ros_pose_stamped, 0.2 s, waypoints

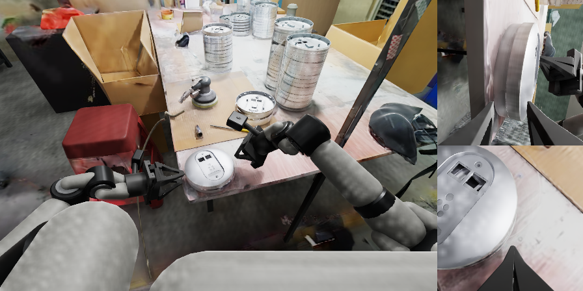R 481 13 37, 27 57 -77, 90 -43 0, 0. L 409 177 28, 42 -85 -32, 14 -29 95, 32. Base. Camera 64 62 505, 70 1 -71, 1 -100 -1
right_pose: {position: {x: 0.4806, y: 0.0127, z: 0.0371}, orientation: {x: -0.797, y: -0.501, z: -0.285, w: 0.180}}
right_gripper: {position: 0.0000}
left_pose: {position: {x: 0.4095, y: 0.1766, z: 0.0276}, orientation: {x: 0.792, y: 0.187, z: 0.134, w: 0.565}}
left_gripper: {position: 0.0316}
base: {forward: 0.0000, left: 0.0000, turn_left: 0.000}

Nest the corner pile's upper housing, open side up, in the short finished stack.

right_pose: {position: {x: 0.4814, y: 0.0125, z: 0.0352}, orientation: {x: -0.798, y: -0.501, z: -0.285, w: 0.178}}
left_pose: {position: {x: 0.4112, y: 0.1739, z: 0.0256}, orientation: {x: 0.794, y: 0.189, z: 0.134, w: 0.563}}
left_gripper: {position: 0.0323}
base: {forward: 0.0000, left: 0.0001, turn_left: 0.000}
